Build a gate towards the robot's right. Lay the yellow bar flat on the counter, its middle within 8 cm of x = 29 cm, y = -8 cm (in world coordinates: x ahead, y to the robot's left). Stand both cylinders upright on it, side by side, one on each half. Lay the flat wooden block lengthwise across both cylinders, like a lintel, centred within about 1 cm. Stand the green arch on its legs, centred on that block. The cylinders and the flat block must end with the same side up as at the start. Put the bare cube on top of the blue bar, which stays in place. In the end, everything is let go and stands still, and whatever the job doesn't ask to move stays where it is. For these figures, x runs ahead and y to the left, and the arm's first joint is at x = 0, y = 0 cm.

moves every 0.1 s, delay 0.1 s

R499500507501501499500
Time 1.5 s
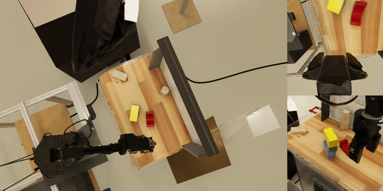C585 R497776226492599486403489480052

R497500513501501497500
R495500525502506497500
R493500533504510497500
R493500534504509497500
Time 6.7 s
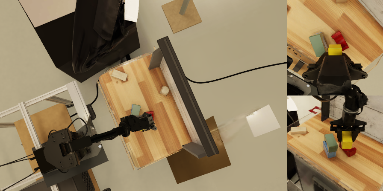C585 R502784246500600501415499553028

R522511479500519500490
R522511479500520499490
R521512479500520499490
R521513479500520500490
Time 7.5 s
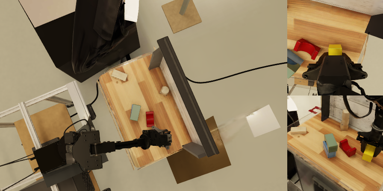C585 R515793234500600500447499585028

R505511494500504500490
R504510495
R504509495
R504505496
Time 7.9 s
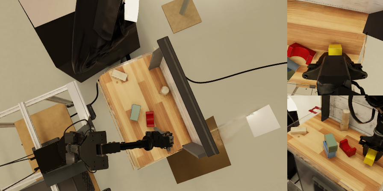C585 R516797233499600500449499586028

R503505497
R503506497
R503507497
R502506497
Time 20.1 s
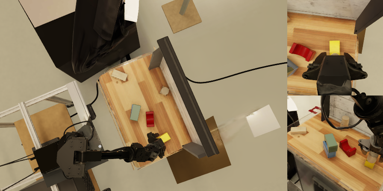C585 R514792230534592519451500587041

hold
R500494500500500500510
R500486500500500500510
R500479504501500500506
R502473508
R505478521
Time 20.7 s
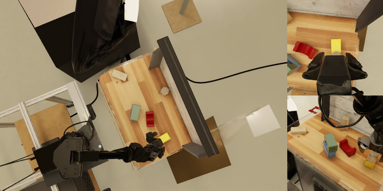C585 R513789230531593519452498588050

R505485533499501498500
R503491537
R503494537500498499500
R504496538500501499500
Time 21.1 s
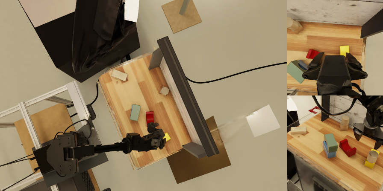C585 R514784242531593517456498590050

R504497541
R503497528
R503499527500499499500
R504499532
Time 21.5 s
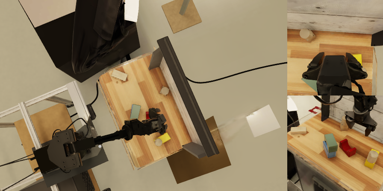C585 R516782252533593516459499591050

R503499538500499499500
R501500529
R501501523500500500500
R502501520
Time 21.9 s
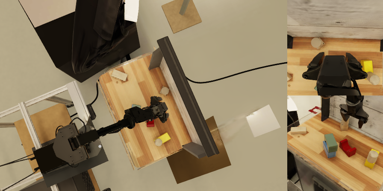C585 R517782263534593516459499591050

R502500519
R500500516
R500501513
R499501512500500500500
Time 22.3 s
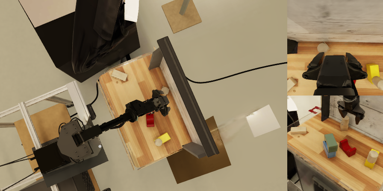C585 R518783269535592517460498592050

R499501511
R500500511
R500499511
R499500509
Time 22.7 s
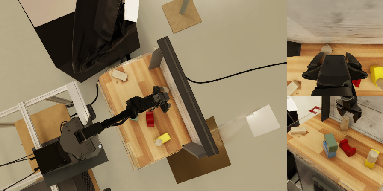C585 R519783272535592517461498592050

R499500506
R499499504
R498499504
R498499503
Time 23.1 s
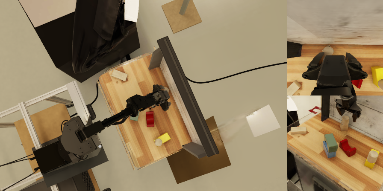C585 R519783273535592517461498592050

R499500502
hold
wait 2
R500501507
R500502514500501500500
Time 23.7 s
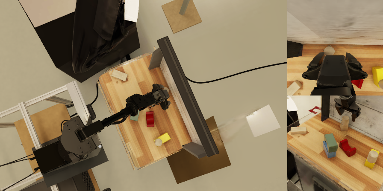C585 R518783274535592517460498592050

R503509515
R504515511
R505513505
R503512502
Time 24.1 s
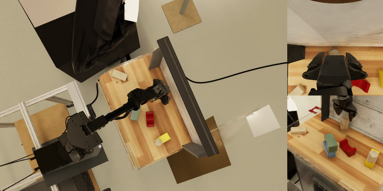C585 R519787278533593515461499592050

R502510502
R501510501
R500508500
R500507500
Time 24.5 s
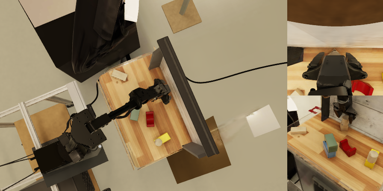C585 R520790279534593516461499592050

R500508500
R501508500
R500506500
R500502500500501500467
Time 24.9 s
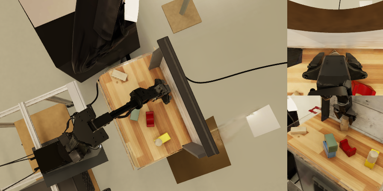C585 R520792279534593516461499592050

R500499500500501500467
R500499500500500499479
R500499500500500499490
R500500500500500500490
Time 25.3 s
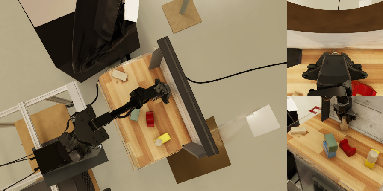C585 R520792279535593515462499592028

R500499500501500500490
hold
R499493499
R498488498
R497486485500499500490
R497483473
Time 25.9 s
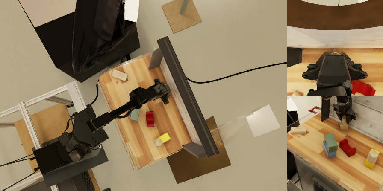C585 R520791279534593515460499592028

R499486465501498500490
R503490458
R503492458501500500490
R503493460
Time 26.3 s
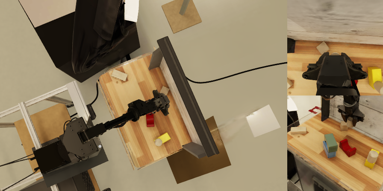C585 R519786265533593517455499589028

R504494460500499500490
R503496460500499500490
R503497460501500500490
R503498459501500500490
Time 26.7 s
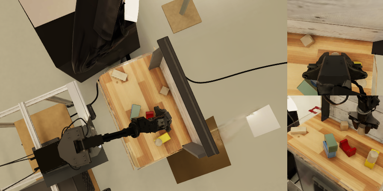C585 R521785250533593518451500587028

R503498461501500500490
R502503467501500500490
R501507473
R500508479
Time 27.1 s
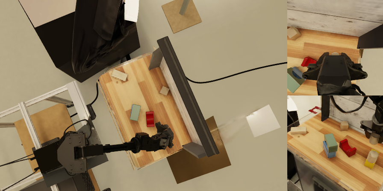C585 R522784239534592519449500586028

R500510488
R499513494
R499512497
R500510497
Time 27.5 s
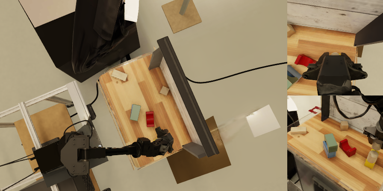C585 R522788235533592520449500586028

R500507497
R499507497
R499507497
R500509497
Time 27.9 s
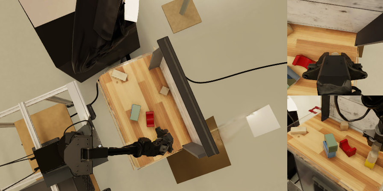C585 R522790235533592520449500586028

R499507497
R499504497
R500501497
R501501497
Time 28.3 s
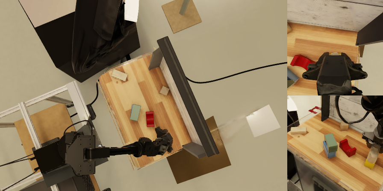C585 R522792235533592520449499586028

R501501497
R500501497
R500500497
R500500498
hold
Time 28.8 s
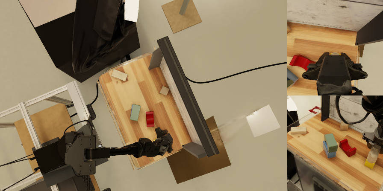C585 R522792235533592520450499587028

hold
hold
R500500500500500500515
R500500500500500500515
R500500500500500500511
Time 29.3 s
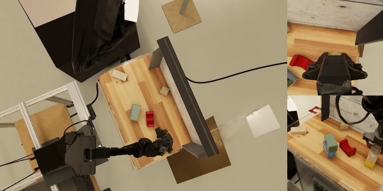C585 R522792235533592520450499587040

hold
hold
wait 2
R500493500500500500509
R500486500500500500509
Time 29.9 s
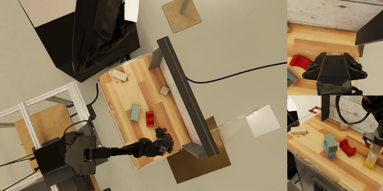C585 R522792235533592520450499587045

R499479502500500500506
R498473504
R490479515499505501500
R483486526498509503500
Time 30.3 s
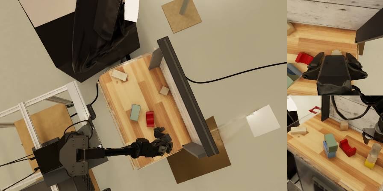C585 R520786235532593519454498589050

R484491526498504503500
R482496528498504503500
R479499529498509505500
R478499531498507504500
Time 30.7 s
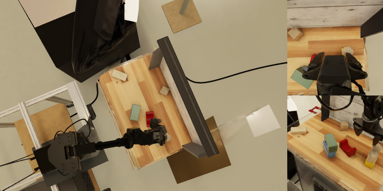C585 R513783245530595512469498595050

R478499531498507504500
R476501530498509505500
R478501529498507505500
R478500530498507505500
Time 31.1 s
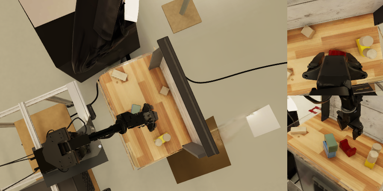C585 R505784257524597507483498598050

R477500530498509505500
R478500530498507504500
R479500530499507504500
R481500529499508504500
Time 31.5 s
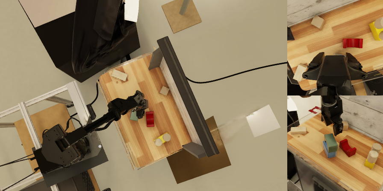C585 R496784267518598503498497600050

R482500527499507504500
R487501518499504503500
R490500515499504502500
R490500514500505502500
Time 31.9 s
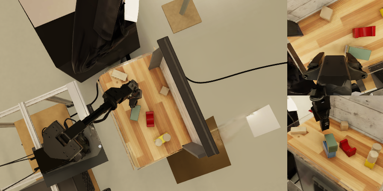C585 R491784274514599501506498600050

R490500514500503502500
R492500511499502502500
R493499510500503501500
R493500509500502501500
